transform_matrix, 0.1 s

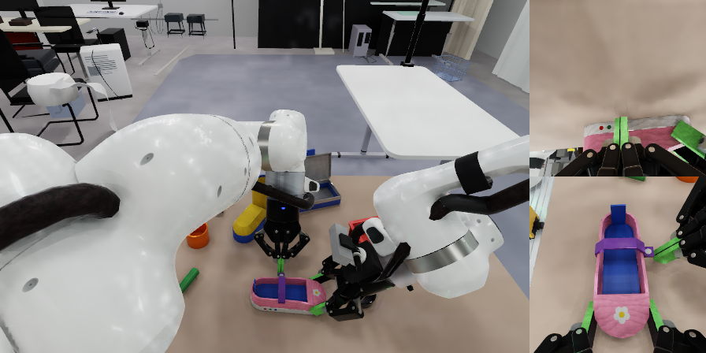R 314 -98 23, 4 72 -70, 100 -5 1, 59. L 378 -29 26, -56 3 -83, -5 -100 0, 0. Camera -19 15 599, 79 -1 -61, -1 -100 1
right matrix: 0.028 0.999 0.042 0.314 0.695 -0.050 0.717 -0.098 0.719 0.009 -0.695 0.023; gripper: 0.059
left matrix: 0.825 -0.053 -0.563 0.378 -0.045 -0.999 0.028 -0.029 -0.564 0.002 -0.826 0.026; gripper: 0.000

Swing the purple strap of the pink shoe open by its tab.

right matrix: 0.028 0.999 0.042 0.314 0.695 -0.050 0.717 -0.098 0.718 0.009 -0.696 0.023; gripper: 0.019
left matrix: 0.830 -0.056 -0.554 0.365 -0.048 -0.998 0.028 -0.031 -0.555 0.003 -0.832 0.032
